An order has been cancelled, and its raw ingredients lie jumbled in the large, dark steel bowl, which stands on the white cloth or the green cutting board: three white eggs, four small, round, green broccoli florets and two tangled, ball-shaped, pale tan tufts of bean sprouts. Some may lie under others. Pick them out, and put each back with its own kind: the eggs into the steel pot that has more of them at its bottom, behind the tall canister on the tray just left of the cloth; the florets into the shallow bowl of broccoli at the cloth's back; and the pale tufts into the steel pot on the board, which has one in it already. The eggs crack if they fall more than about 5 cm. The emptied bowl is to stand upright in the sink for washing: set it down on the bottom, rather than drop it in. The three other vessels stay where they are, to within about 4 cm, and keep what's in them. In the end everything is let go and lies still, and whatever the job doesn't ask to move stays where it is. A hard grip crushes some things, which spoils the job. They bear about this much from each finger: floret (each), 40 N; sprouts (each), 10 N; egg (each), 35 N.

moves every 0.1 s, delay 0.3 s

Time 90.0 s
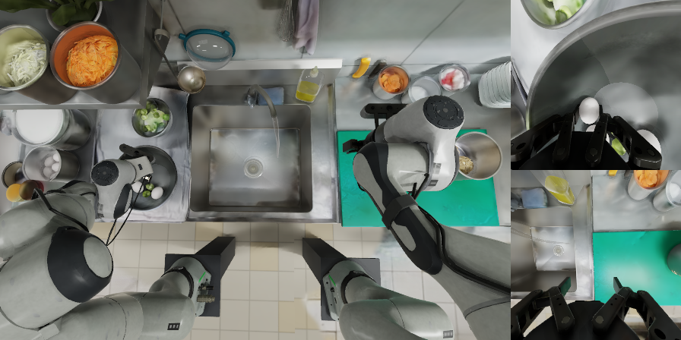C583 R571693286500600499600500499088e572577176 L363743278477597512589526462041e407588215

L508486492
L508488491
L508488491
L508488491
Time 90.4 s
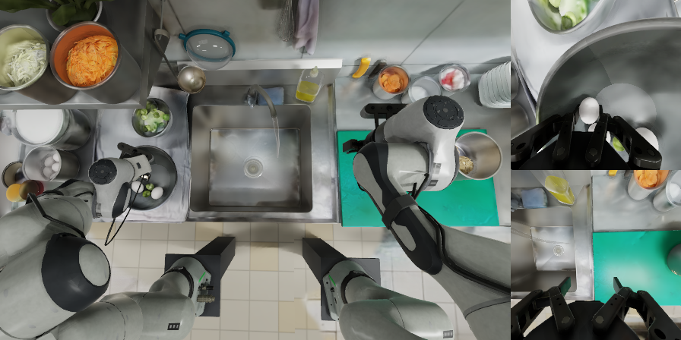C583 R571693286500600499600500499088e572577176 L363741278476596512589526463041e407587213

L507487494
L505488497
L502490500
L499493501
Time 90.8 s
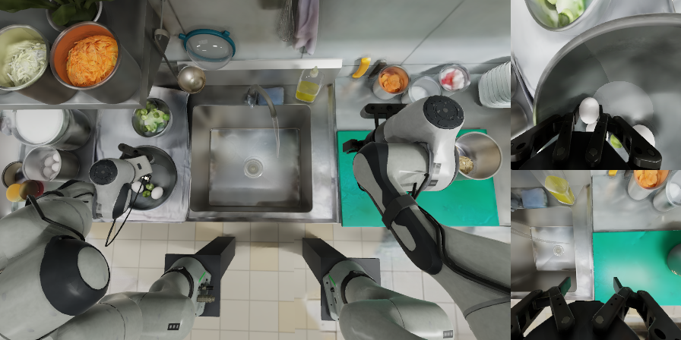C583 R571693286500600499600500499088e572577176 L364741277477597510589525463041e408586211

L497498501
L497501501
L497503501
L498503502
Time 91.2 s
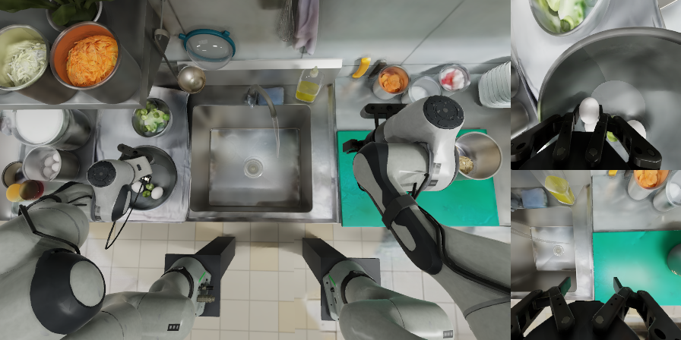C583 R571693286500600499600500499088e572577176 L366737276478597512589525463041e408584207

L499503502
L499503502
L499503502
L498503502
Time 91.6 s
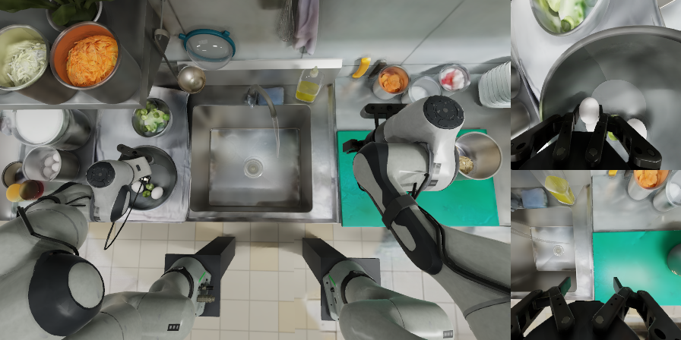C583 R571693286500600500600500499088e572577176 L366737276477597512589525462041e408584207

L498503502
L498503502
L498502502
L498502503
L498501503
L499500503
L500500503
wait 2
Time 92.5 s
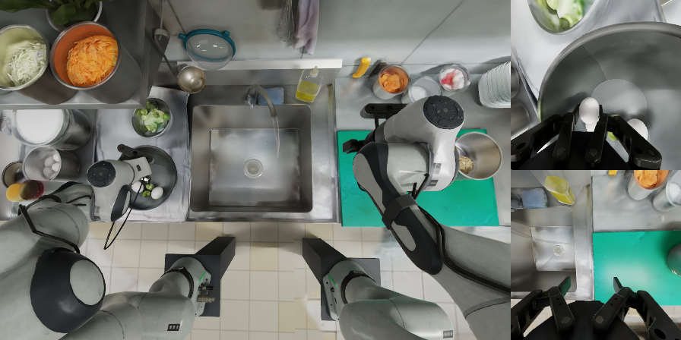C583 R571693286500600500600500499088e572577176 L365738276477597511589525462041e408584208

hold
hold
hold
L503489498
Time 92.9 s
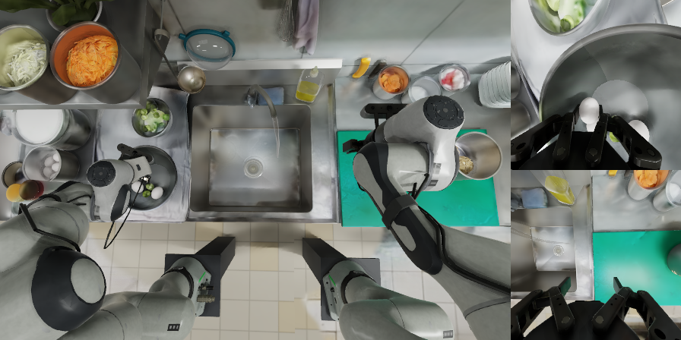C583 R571693286500600500600500499088e572577176 L365738277477597512589526462041e408584207

L506478497
L508457495
L510437491
L496428494504494499490
L482427497506489497490
L453447504514482497490
L430467512519476497490
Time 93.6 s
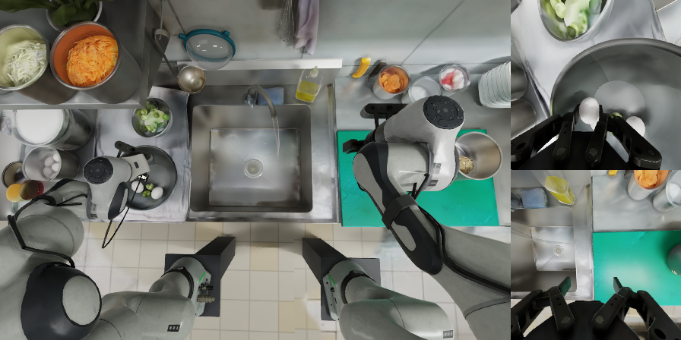C583 R571693286500600500600500499088e572577176 L365730278476596511589527463041e408582201

L411485519522473498490
L403496525522471499490
L404504525514473497490
L429509520506481498490
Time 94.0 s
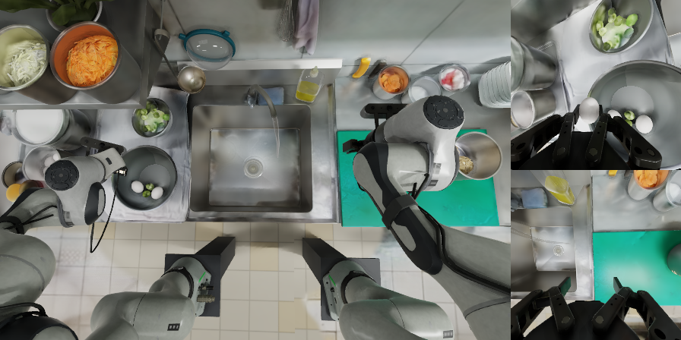C583 R571693286500600500600500499088e572577176 L351713281474594522594530482041e405579188

L431509521501481494490
L430505516496478487490
L423501509491474480490
L421498499487472476490
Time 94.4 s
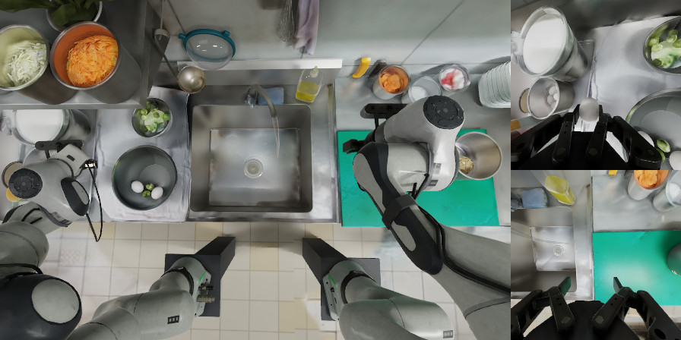C583 R571693286500600500600500499088e572577176 L325712285469591529595529512041e402582199

L423497494486471474490
L434500493489470477490
L442504494491469480490
L456509499494477487490
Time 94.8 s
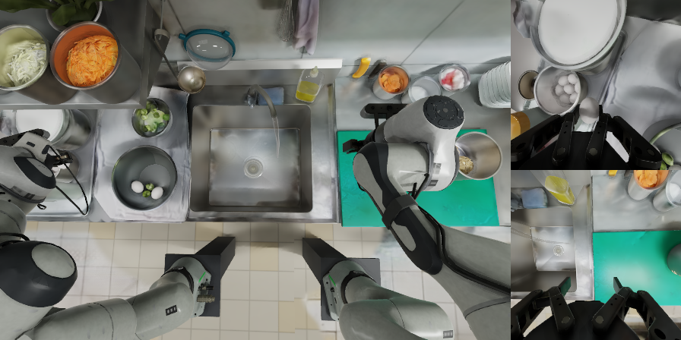C583 R571693286500600500600500499088e572577176 L304713284480597513592514536041e394589210

L467511502497486491490
L483508506500493494490
L494503506501496495490
L502498505502497495490
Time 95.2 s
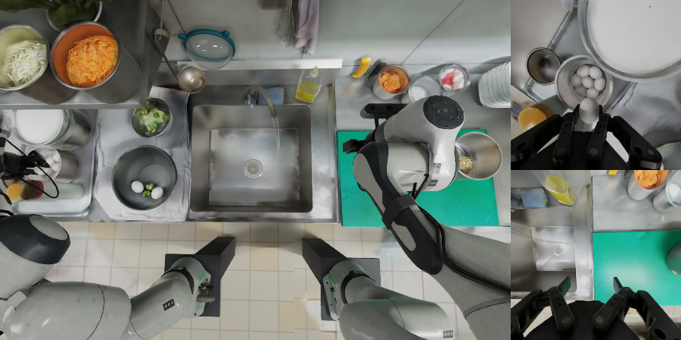C583 R571693286500600500600500499088e572577176 L286713278495600499581504558041e383598218

L505495505503497496490
L505494504503497496490
L505495503503497496490
L504495502502498496490
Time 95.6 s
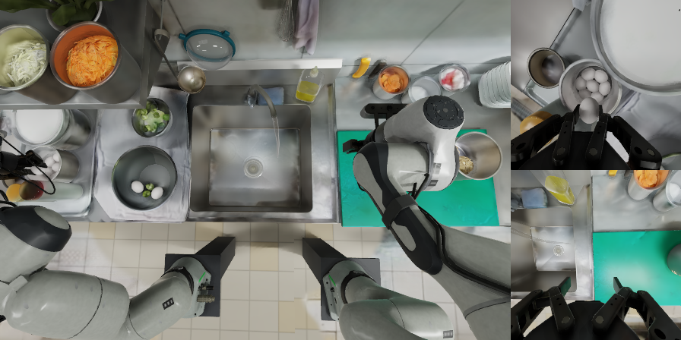C583 R571693286500600500600500499088e572577176 L282715279496600497580505560041e379603221

L503496500501499497490
L502498500
L502499501
L502501501
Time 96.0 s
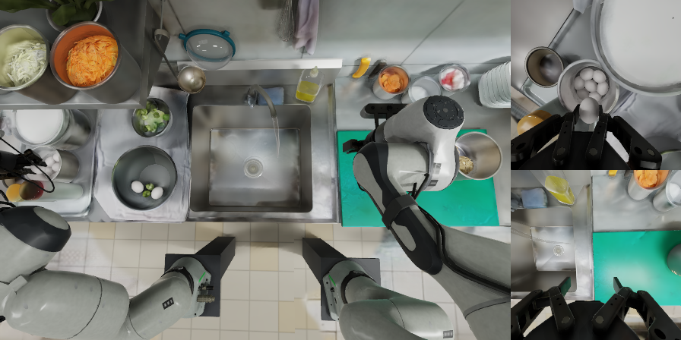C583 R571693286500600500600500499088e572577176 L282714280499600499578501562041e378603221

L502501501
hold
hold
hold
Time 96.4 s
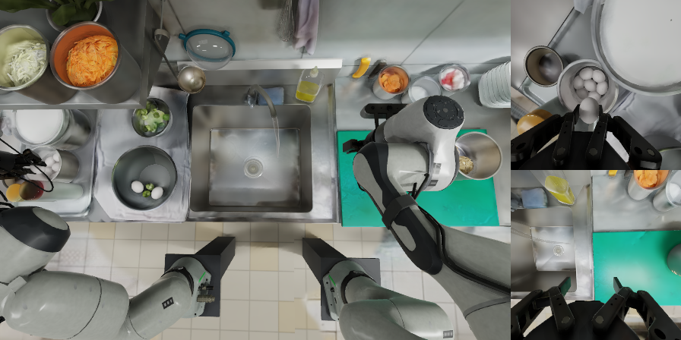C583 R571693286500600500600500499088e572577176 L283714280500600500578500563041e378603221

L500503499
L501506499
L501507499
L501509498
L501512498
L501512498
L501514498
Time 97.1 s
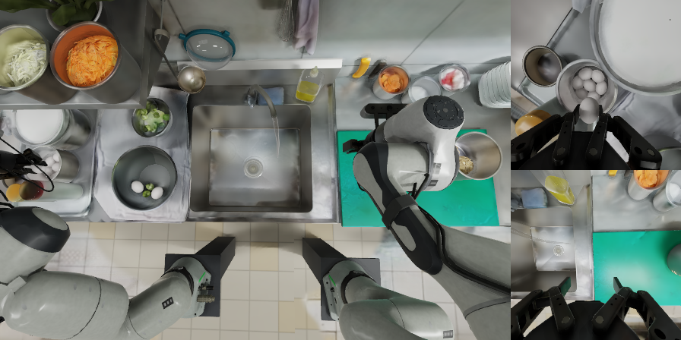C583 R571693286500600500600500499088e572577176 L283714280500600500578500563041e378603221

L500514498
L499513499
L499514499
L498514500
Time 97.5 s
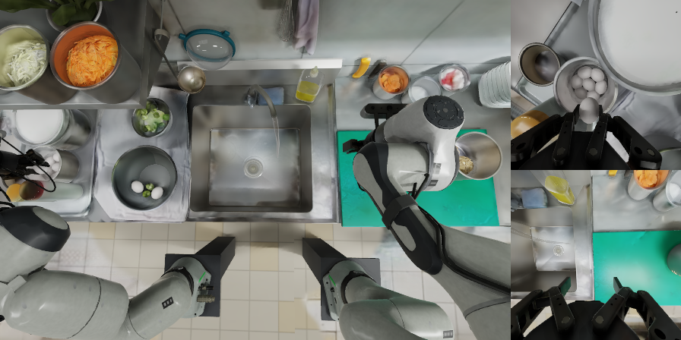C583 R571693286500600500600500499088e572577176 L284716280501600499578499563041e378604221

L498514500
L498514500
L497515500
L497514500
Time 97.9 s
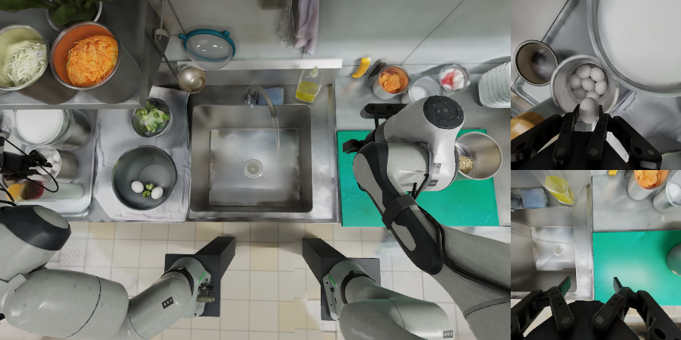C583 R571693286500600499600500499088e572577176 L284719279502600499578499563041e377604222

L497515499
L498515499
L498514500
L498514500
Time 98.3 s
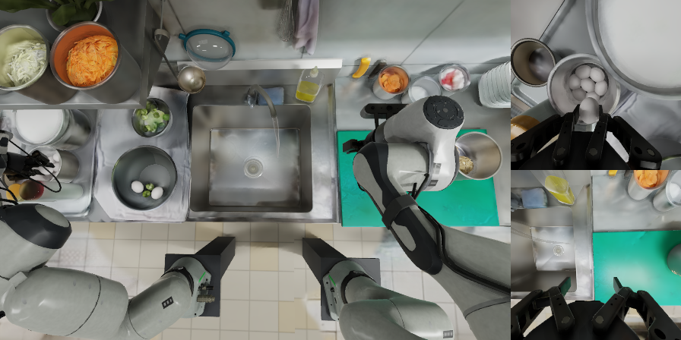C583 R571693286500600499600500499088e572577176 L284721279502600499578499563041e377605222

L498515500
L498514500
L497515499
L497515499
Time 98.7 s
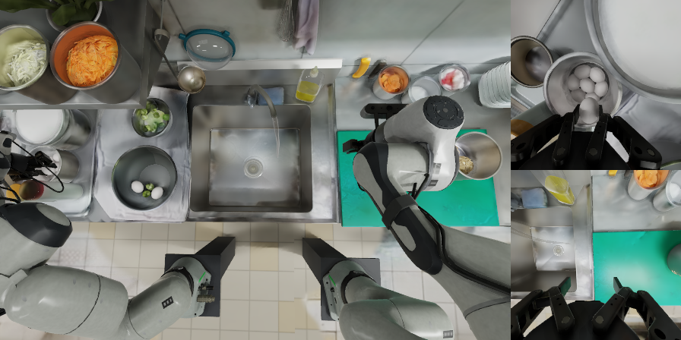C583 R571693286500600499600500499088e572577176 L284724279502600499578499563041e376606223

L497514499
L498514499
L498514500
L498514500
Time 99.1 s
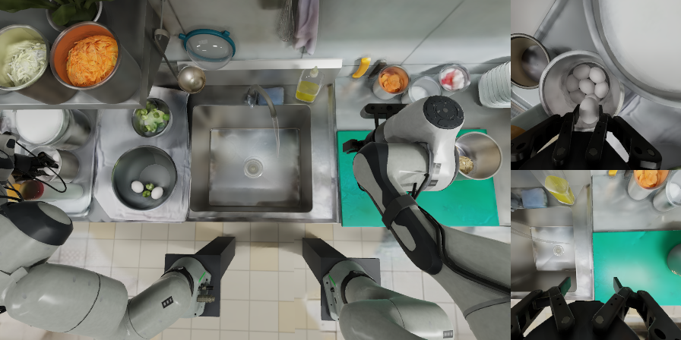C583 R571693286500600499600500499088e572577176 L284727279502600499578499563041e376608224

L498511500
L498509499
L498506499
L498505499
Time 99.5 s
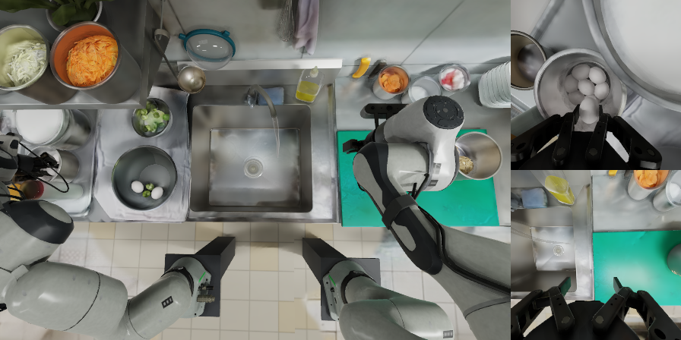C583 R571693286500600499600500499088e572577176 L284729279502600499578499563041e375609224

L498505500
L498505500
L499505499
L500504499
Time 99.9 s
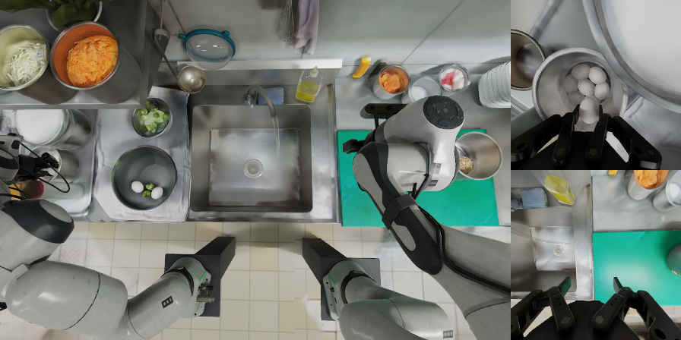C583 R571693286500600499600500499088e572577176 L284730279502600499578499563041e375609225

hold
hold
hold
hold
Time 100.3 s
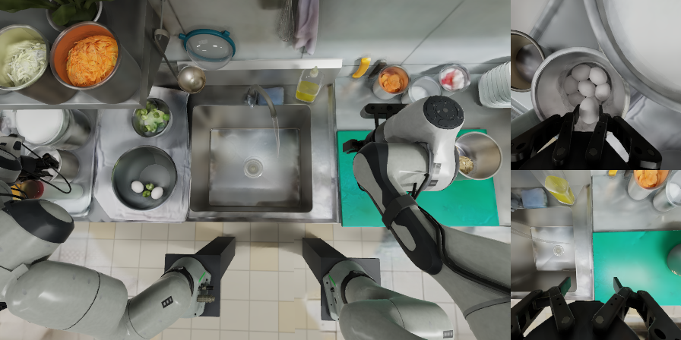C583 R571693286500600500600500499088e572577176 L284731279500600500578500562041e375609225

hold
L500499501500500500514
L500498501500500500506
L500499501500500500506
hold
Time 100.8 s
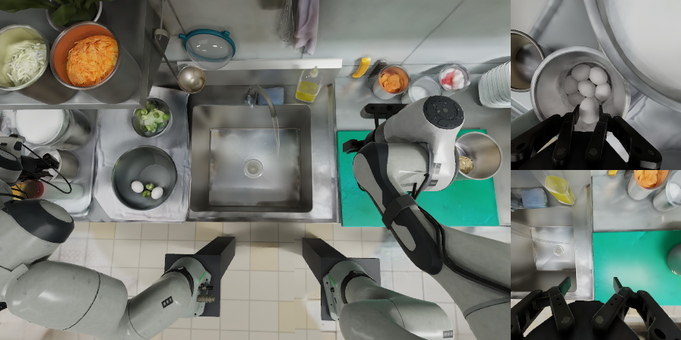C583 R571693286500600499600500499088e572577176 L284732279500600500578500562041e375609225

L500487500
L500476500
L504456502
L510439501
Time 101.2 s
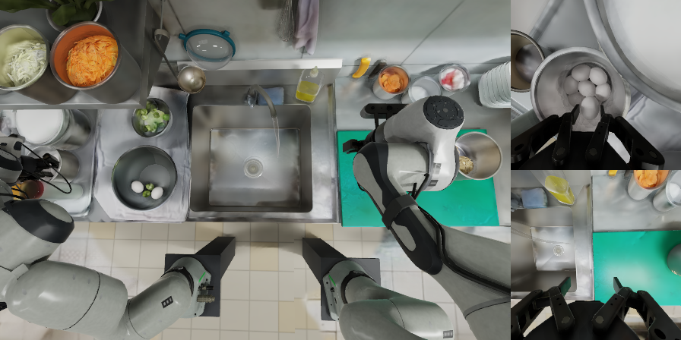C583 R571693286500600499600500499088e572577176 L284731279500600500578500562047e375609224

L528442507500504500500
L544453511500507501500
L562477510501511502500
L575497506502512502500
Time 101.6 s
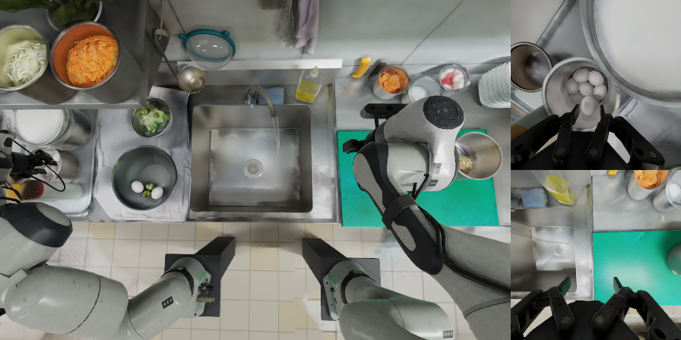C583 R571693286500600499600500499088e572577176 L284722282500600503579498562047e377605223

L583506494504509505500
L588507482505506507500
L592500466503501508500
L597493456502498508500
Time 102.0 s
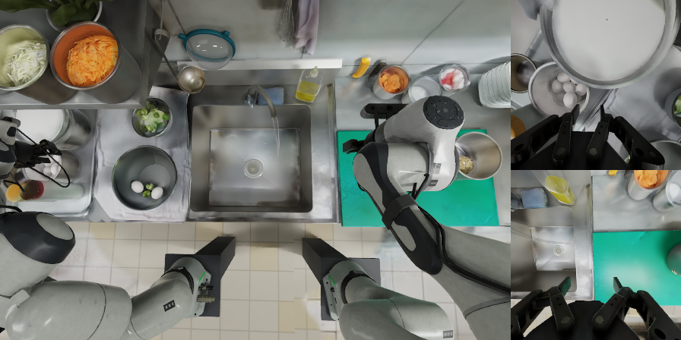C583 R571693286500600499600500499088e572577176 L300714291499600508584497554047e386597218

L599488451499496508513
L599486449496496508513
L596486450494496508512
L592487452493496508500
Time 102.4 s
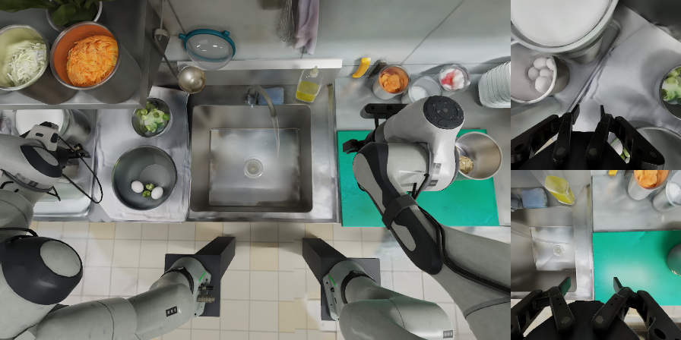C583 R571693286500600499600500499088e572577176 L325717287491599510585502552047e398587208

L579494457494496508500
L567501460495496509500
L541517466493497508500
L521531471490497506500
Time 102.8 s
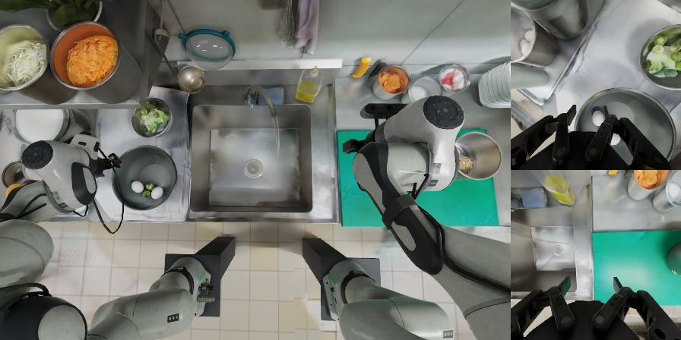C583 R571693286500600499600500499088e572577176 L354716276484599503583512554060e407579192

L502534480490497504500
L491535488491498504500
L488525495493498504500
L488515502496499505500
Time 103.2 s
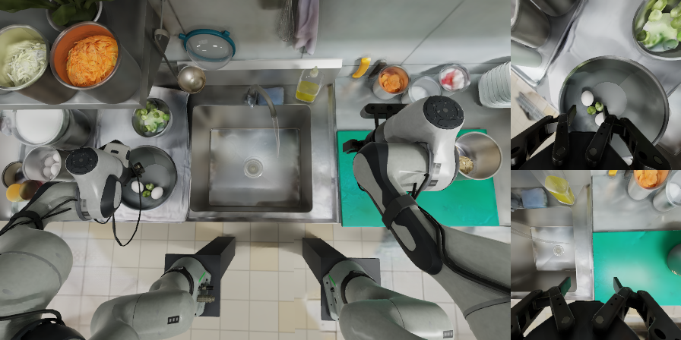C583 R571693286500600499600500499088e572577176 L369720268480598497582519555060e410578186

L488506505498499505500
L490500506500499504500
L491498505500499504500
L492498504500499504500
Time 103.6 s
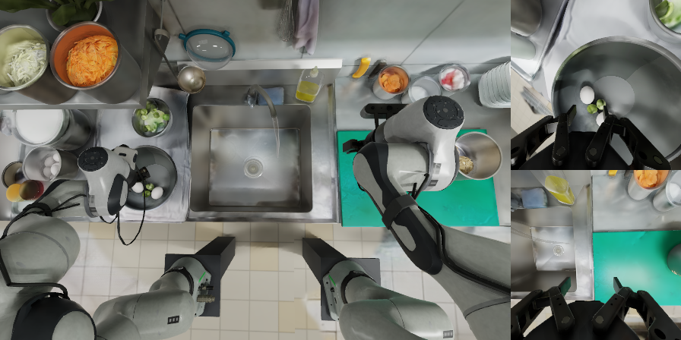C583 R571693286500600499600500499088e572577176 L370729263480597488581523554060e409579194

L493499503500500503500
L495500501
L496501500
L497501499
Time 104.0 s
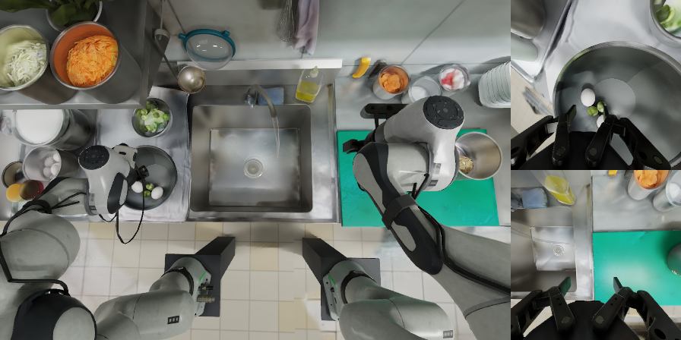C583 R571693286500600499600500499088e572577176 L369728264479597489580524555060e409580195

L498501499
hold
hold
hold
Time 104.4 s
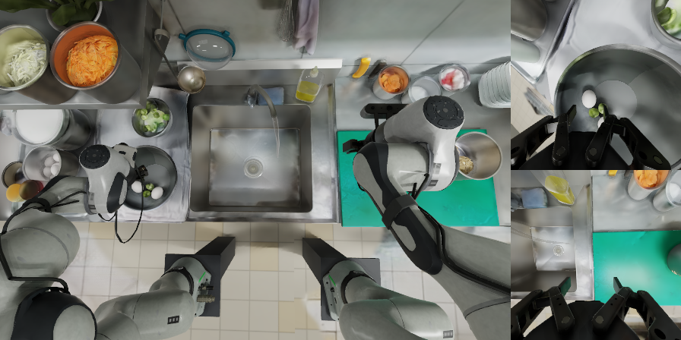C583 R571693286500600499600500499088e572577176 L368728265477597489580525555060e409580195

hold
L499502499500498501500
L499505499500497501500
L499506499500497501500
L498508499501497500500
L498510500501496500500
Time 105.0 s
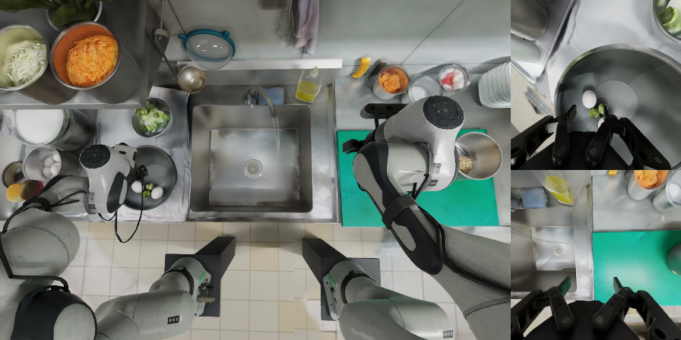C583 R571693286500600499600500499088e572577176 L367729265477597488580526555060e408580196

L498509501502497500500
L498510502502497500500
L498510503502496500500
L498509503502497500500
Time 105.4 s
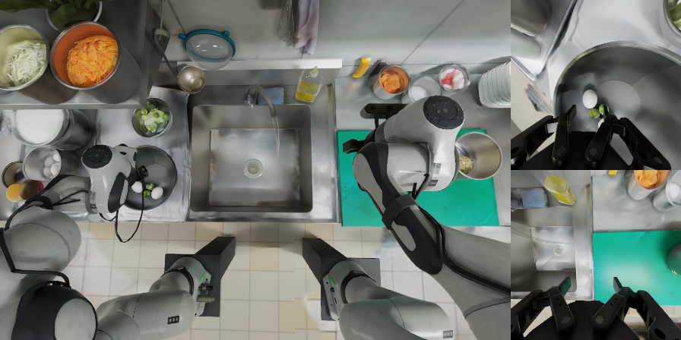C583 R571693286500600499600500499088e572577176 L367730264476596487577527558060e408580198

L498509503
L498510502
L498510502
L498511501
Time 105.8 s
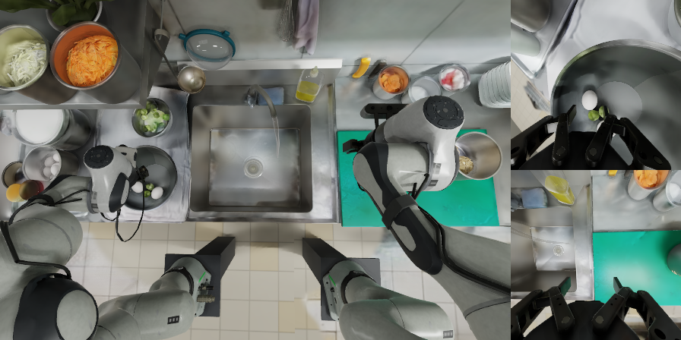C583 R571693286500600499600500499088e572577176 L366733264476596486575527561060e408581200

L498511502
L498511502
L498511502
L498511502
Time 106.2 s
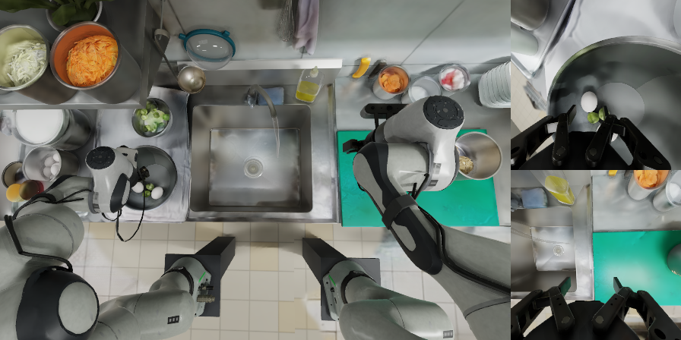C583 R571693286500600499600500499088e572577176 L366735263476596487575527561060e407582202

L498510502
L498511502
L497511502
L497510502
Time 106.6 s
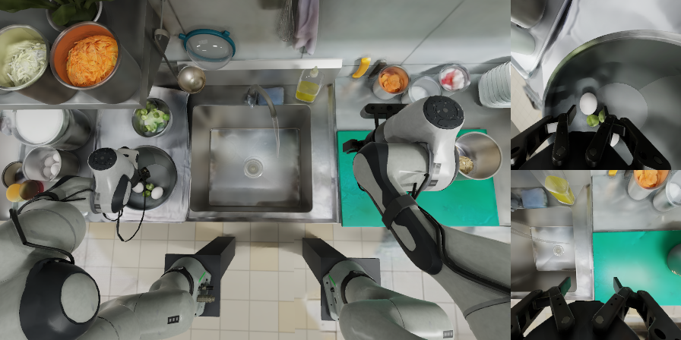C583 R571693286500600499600500499088e572577176 L365738263476596486575527561060e407583205

L497511501
L498511501
L498510502
L499508502
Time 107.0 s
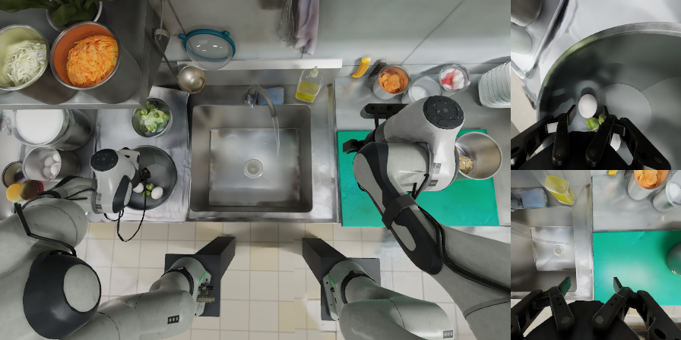C583 R571693286500600499600500499088e572577176 L365741263476596486575527561060e406584207

L499505503
L500502503
L500501503
L500501502
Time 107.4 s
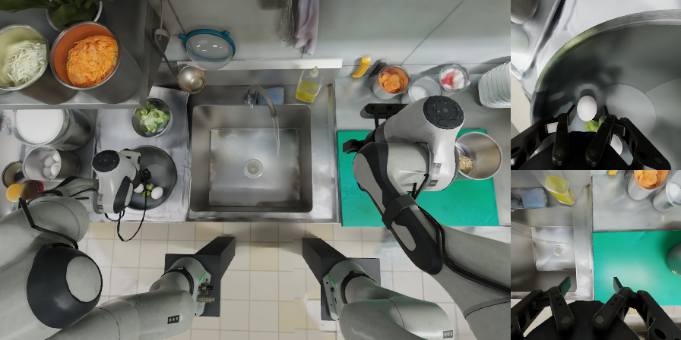C583 R571693286500600499600500499088e572577176 L364743262476596486575527561060e406585210

L500501502
L500501501502500499481
L501501500501500499481
L501501499500500500481
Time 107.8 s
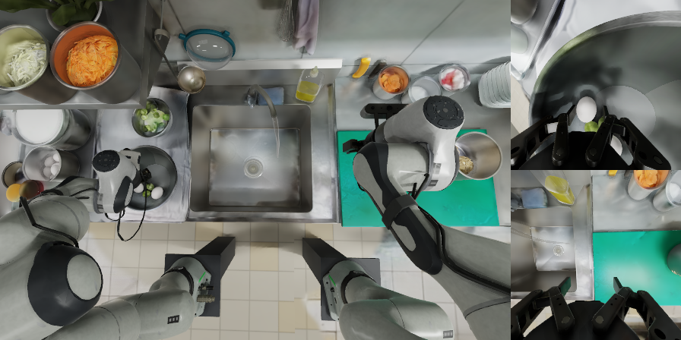C583 R571693286500600499600500499088e572577176 L364743263476596487575527561060e405586210

L502500498
L502500498
L502500498
L503498499
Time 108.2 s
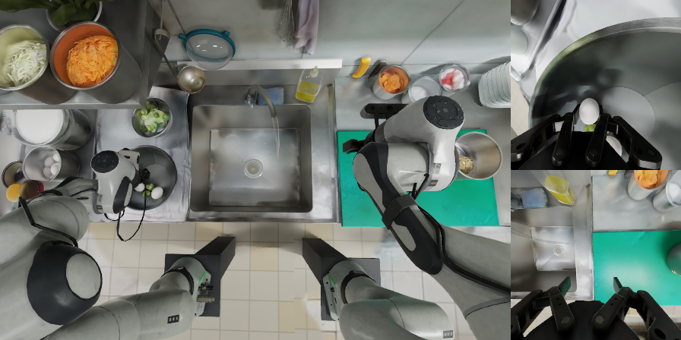C583 R571693286500600499600500499088e572577176 L363743263476596488575526561042e405586210

L504495499
L504493499
L505490499500500500479
L506487500500500500479
L506485500500500500479
L507482500
L507480500
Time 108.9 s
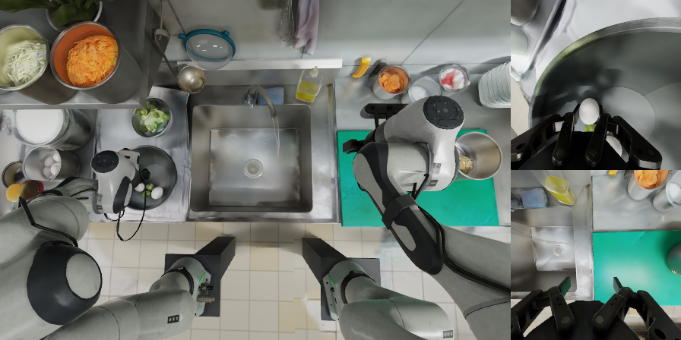C583 R571693286500600499600500499088e572577176 L363743263476596488575526561042e405586210

L507479499
L507481499
L507484498
L508486497
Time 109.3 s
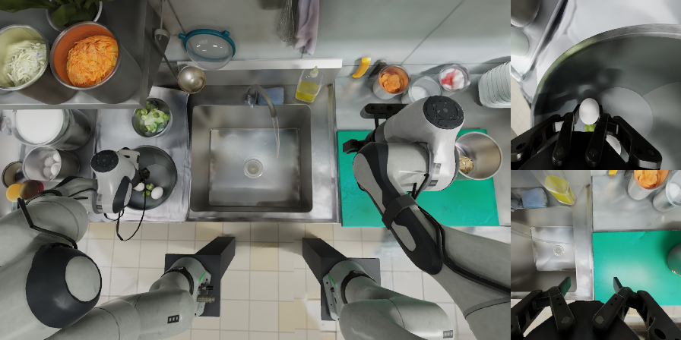C583 R571693286500600499600500499088e572577176 L363742264476596488575526561042e405585209

L508488496
L508488496
L507489497
L506492498
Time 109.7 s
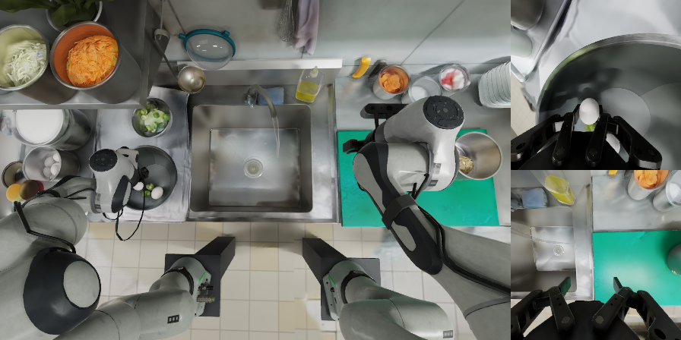C583 R571693286500600499600500499088e572577176 L363741265476596488575526561042e406584208

L504496498
L503499499
L501502500
L499503501
